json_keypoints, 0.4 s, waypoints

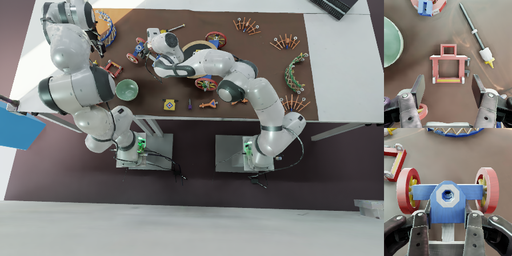R 538 346 89, 32 64 -70, 91 -41 4, 41. L 433 552 196, -23 11 -97, 49 87 -2, 66. Camera -219 11 1142, 25 1 -97, 3 -100 0
{"right": {"points": [500.0, 268.9, 173.4, 510.1, 358.1, 88.1, 565.8, 333.1, 90.4]}, "left": {"points": [460.6, 538.8, 312.3, 454.0, 589.4, 195.5, 411.8, 514.9, 197.0]}}

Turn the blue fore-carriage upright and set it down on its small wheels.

{"right": {"points": [498.2, 274.9, 170.1, 524.6, 356.4, 85.4, 542.9, 347.7, 85.2]}, "left": {"points": [460.6, 538.8, 312.3, 454.0, 589.5, 195.5, 411.8, 514.9, 197.0]}}
